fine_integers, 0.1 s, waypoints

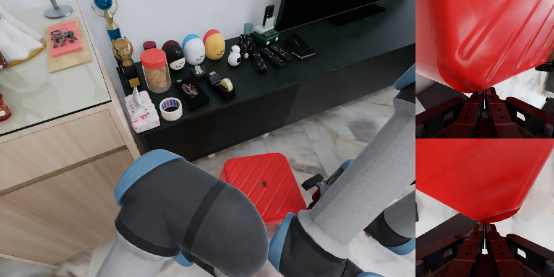R 209 -442 -8, -6 31 -95, 5 -95 -31, 1. L 274 -243 -9, -32 -64 -70, -17 -69 70, 1. Camera 155 8 859, 52 -28 -81, -47 -88 0
20856,-44184,-826,-28271,-908,726,136,27446,-24337,-855,23437,-3662,-3002,116

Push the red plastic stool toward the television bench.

22055,-44251,-703,-28337,-998,753,20,28770,-24698,-402,23379,-3678,-2874,31
